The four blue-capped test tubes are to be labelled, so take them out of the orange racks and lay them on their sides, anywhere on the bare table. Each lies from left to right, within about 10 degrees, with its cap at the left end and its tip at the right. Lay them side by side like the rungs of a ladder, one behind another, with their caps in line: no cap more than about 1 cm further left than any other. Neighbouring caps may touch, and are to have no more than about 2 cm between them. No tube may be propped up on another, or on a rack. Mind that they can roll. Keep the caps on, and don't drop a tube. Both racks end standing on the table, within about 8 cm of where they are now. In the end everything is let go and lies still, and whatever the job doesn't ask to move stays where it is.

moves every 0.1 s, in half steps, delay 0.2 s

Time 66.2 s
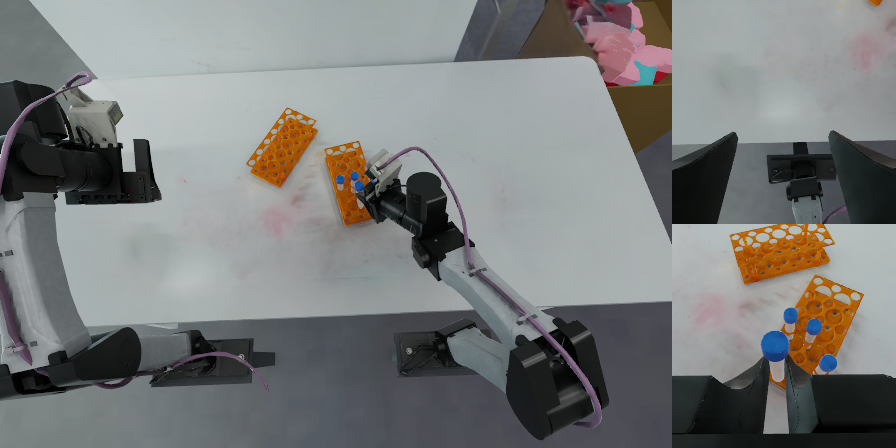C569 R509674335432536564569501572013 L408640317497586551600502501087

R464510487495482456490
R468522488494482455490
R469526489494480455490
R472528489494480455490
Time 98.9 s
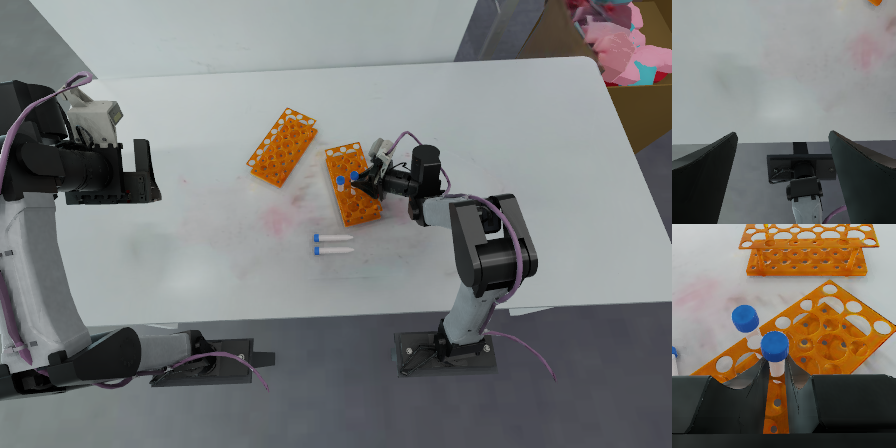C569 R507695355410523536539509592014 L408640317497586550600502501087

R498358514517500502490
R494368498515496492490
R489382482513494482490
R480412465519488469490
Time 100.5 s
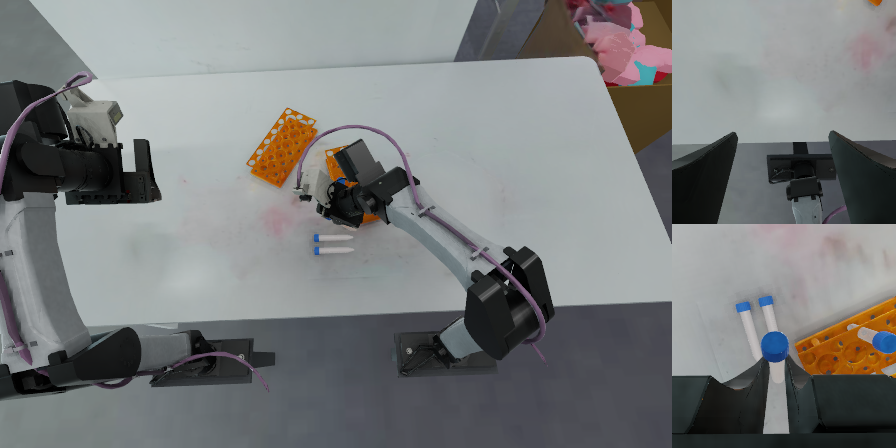C569 R497688322445583510516500599014 L408640317497586550600502501087

R488536471505490451490
R487538473504492453490
R487538475504492456490
R489520491506498471490
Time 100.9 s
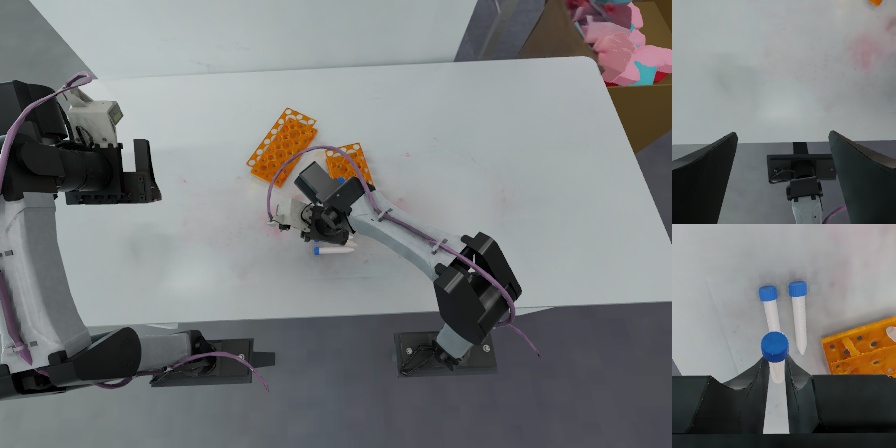C569 R494698312474597502505500600014 L408640317497586550600502501087

R491516495505498476490
R491512498504498477490
R488518495503496476490
R491516495503496481490
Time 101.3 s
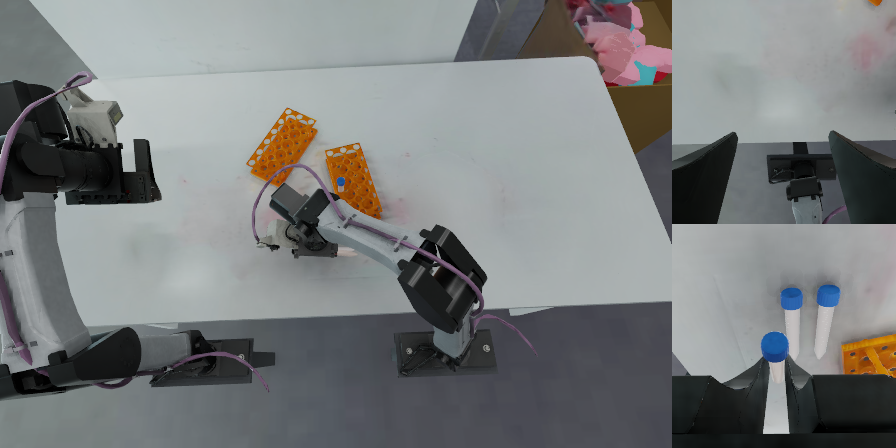C569 R493704308492600500501500600014 L408640317497586550600502501087

R493510499503498484490
R493504505503498484490
R492504506502498486490
R493506505502498486490
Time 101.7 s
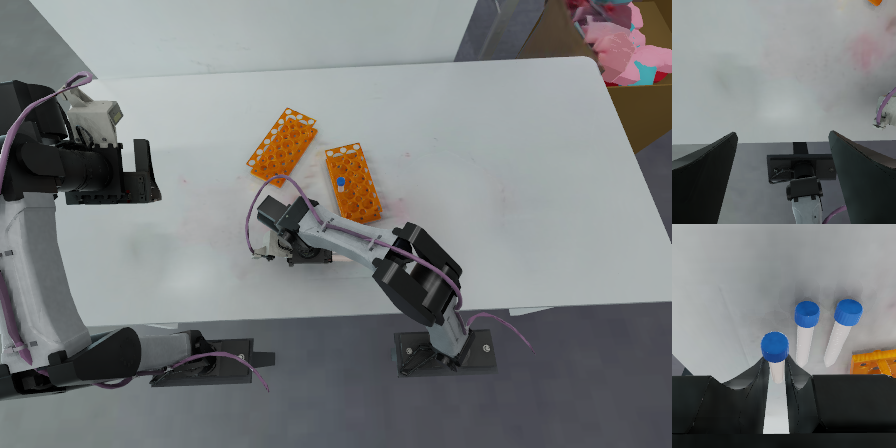C569 R493708305504600499499502600014 L408640317497586550600502501087

R493502505501498490490
R492500506502498491490
R495502506502496491490
R495500506504498493490
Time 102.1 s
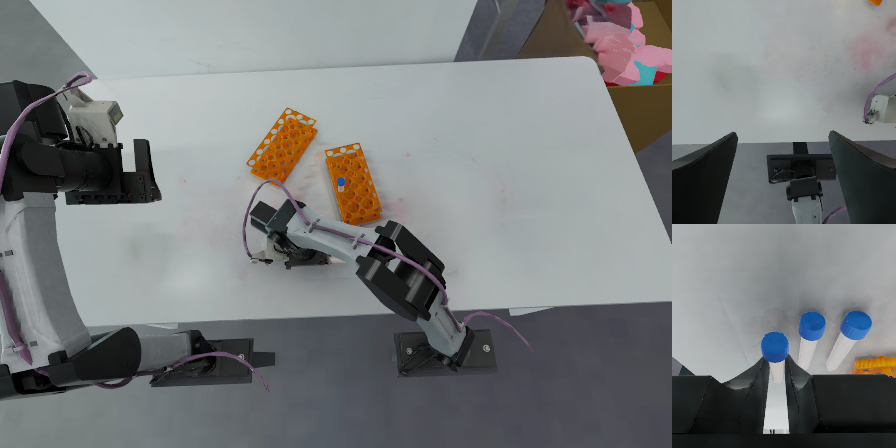C569 R493710305511599497498503600014 L408640317497586550600502501087

R495496506
R495490509
R495488509
R495490509
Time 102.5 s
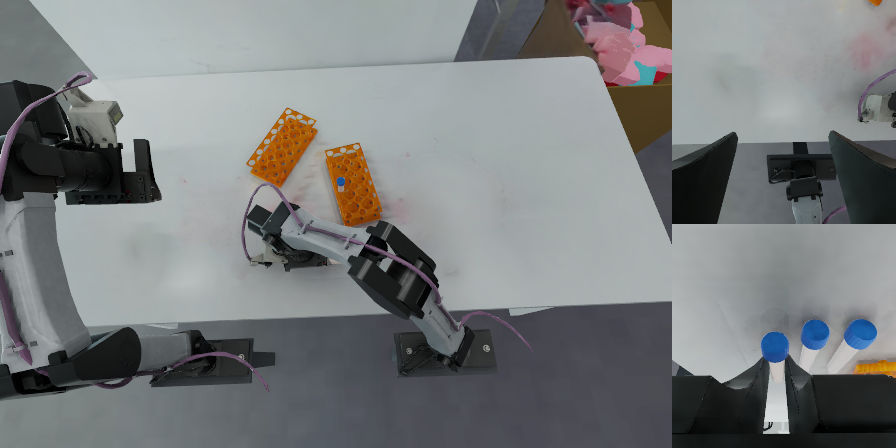C569 R493712305515599498497503600014 L408640317497586550600502501087

R495490506
R495492506
R499496504
hold
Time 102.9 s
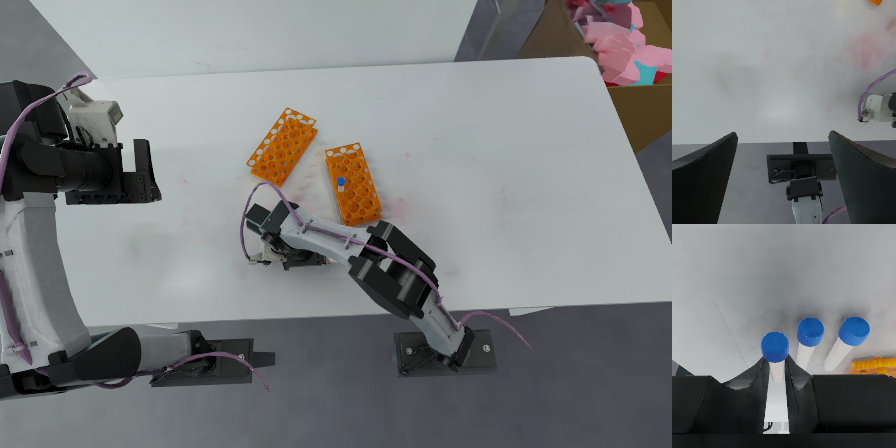C569 R492711305515599499497502600013 L408640317497586550600502501087

hold
hold
R503508497497500497490
R502514494
R504520493497500495490
